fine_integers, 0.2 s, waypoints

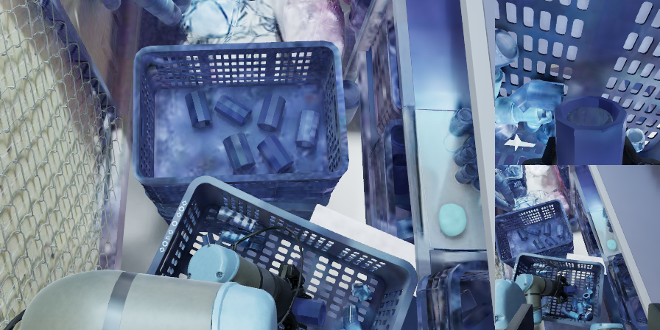R 262 -102 827, 46 -2 -89, -1 -100 2, 88. L 340 -50 5, -4 -54 -84, 99 7 -9, 51. Camera 278 42 1205, 25 7 -97, 26 -97 0
26163,-10241,82702,30295,-131,7388,8760,34033,-4994,483,18333,20085,-6261,5060

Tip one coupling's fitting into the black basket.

26164,-10240,82703,30296,-131,7389,8760,33870,-4940,-672,16258,17639,-8616,1017
